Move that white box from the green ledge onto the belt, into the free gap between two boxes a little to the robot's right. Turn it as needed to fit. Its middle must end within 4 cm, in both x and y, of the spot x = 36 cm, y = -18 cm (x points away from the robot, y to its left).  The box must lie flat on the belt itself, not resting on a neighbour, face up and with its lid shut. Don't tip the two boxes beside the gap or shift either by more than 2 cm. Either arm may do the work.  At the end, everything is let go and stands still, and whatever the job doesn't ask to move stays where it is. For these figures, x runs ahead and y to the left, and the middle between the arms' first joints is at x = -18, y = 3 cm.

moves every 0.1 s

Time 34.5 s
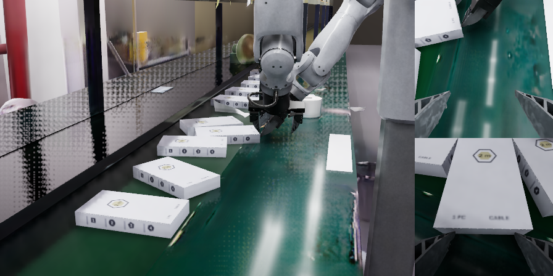C516 R539598594436577495492499600072e626490622 L546585544508587549599500484083e537454489

R492498499
R492497499
R492497499
R492497499
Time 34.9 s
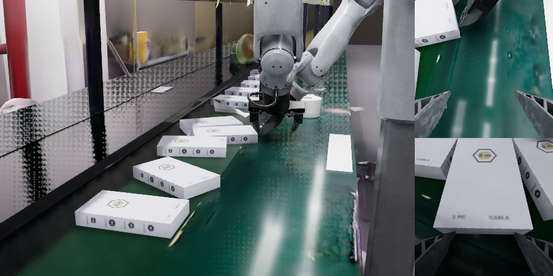C516 R537598594436577495492499600072e625491622 L546585544508587549599500484083e537454489

R492497499
R492497499
R493497499
R495497499
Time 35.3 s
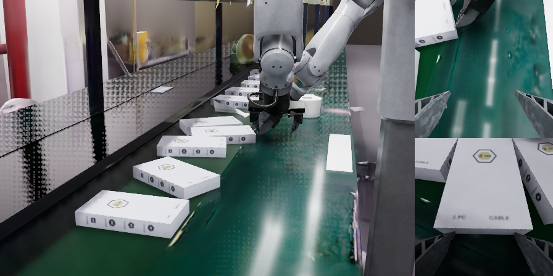C516 R535598594436577495492499600072e624491622 L546585544508587549599500484083e537454489

R497498499
R497498499
R498498499
R498499500
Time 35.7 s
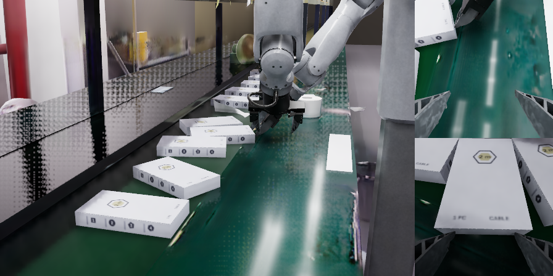C516 R535598594436577495492499600072e624491621 L546585544508587549599500484083e537454489

hold
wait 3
R496500500
R493500499
R492499499
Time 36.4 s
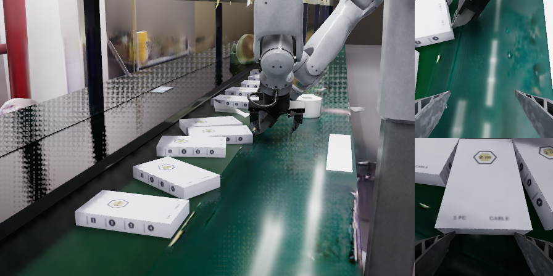C516 R533598593436577495492500600072e623491621 L546585544508587549599500484083e537454489

R493500499
R493500500
R494500500
R494500500
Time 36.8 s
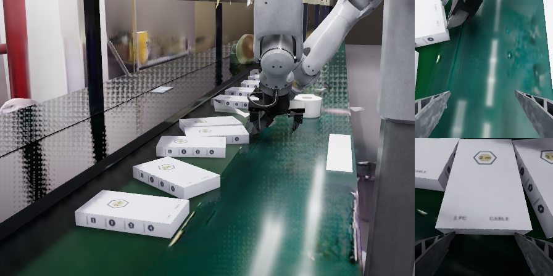C516 R530597593436577495492500600072e621492621 L546585544508587549599500484083e537454489

R495500500
R496500500
R496500500
R497501500
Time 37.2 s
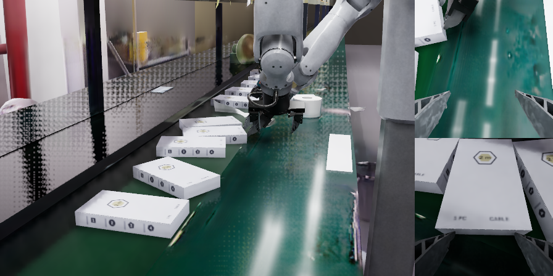C516 R529597593436577495492500600072e620493621 L546585544508587549599500484083e537454489

R496500499
R497500499
R496500500
R496501500
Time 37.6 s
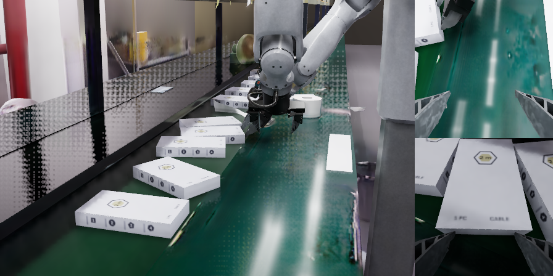C516 R527597593436577495491500600072e619493621 L546585544508587549599500484083e537454489

R496500500
R496500500
R496500500
R497501500
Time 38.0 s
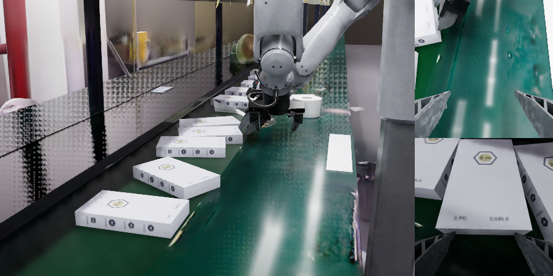C516 R525597593436576495492500600072e618493620 L546585544508587549599500484083e537454489

hold
hold
hold
hold
R506499500500500500511
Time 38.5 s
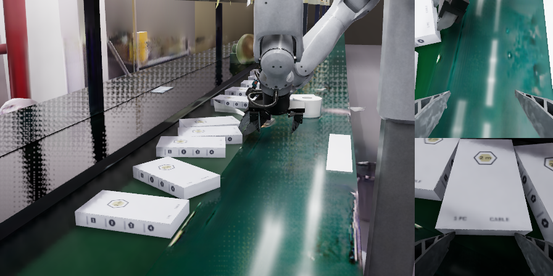C516 R525597593436576495491500600074e618493620 L546585544508587549599500484083e537454489

R512498501500500500511
R516498502500500500506
R516500502
R515498500
